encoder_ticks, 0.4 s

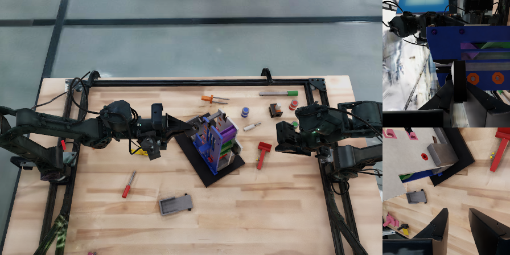R joints -3 49 52 -58 -1 89, 9 -236 219, 2 58 -82, -3 -82 -58, 19. L joints 11 82 36 44 10 91, 56 29 269, 2 -100 -2, 0 2 -100, 9. Camera -310 11 1041, 43 1 -90, 0 -100 -1
2013,2606,2641,1383,2037,3060,19,2173,2977,2453,2554,2165,3078,9

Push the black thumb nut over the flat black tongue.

2013,2606,2641,1383,2037,3060,20,2171,2985,2459,2555,2157,3073,0
